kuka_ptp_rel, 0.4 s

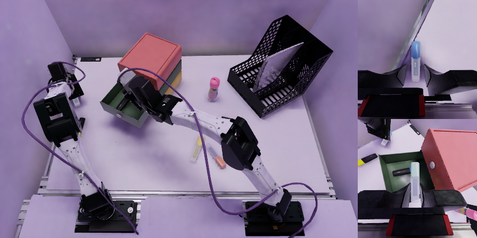R joints 56 133 120 -15 17 -7, 399 204 181, 71 55 -44, 68 -69 24, 25. L joints 24 133 98 -15 -3 -4, 512 540 21, 56 31 -77, 49 -87 0, 50. Camera -171 25 972, 50 2 -86, 1 -100 -1

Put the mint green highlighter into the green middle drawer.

R: PTP_REL {A1 -0.82, A2 7.60, A3 4.85, A4 2.31, A5 0.47, A6 0.84}
R: GRIP(0.0)
L: PTP_REL {A1 0.02, A2 0.03, A3 0.07, A4 -0.04, A5 0.01, A6 0.01}
L: GRIP(50.1)
